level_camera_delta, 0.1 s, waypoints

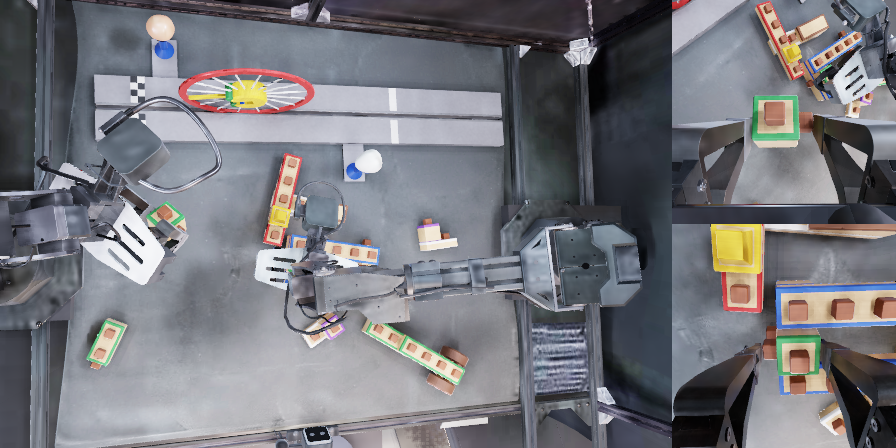R 155 814 -8, 3 99 17, 99 -1 -14, 42. L -38 622 40, 57 81 11, 68 -39 -62, 42. Camera 870, 27 96 7, 96 -27 0

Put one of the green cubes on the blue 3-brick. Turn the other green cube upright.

R498497501500500501458 L501500501499500500458
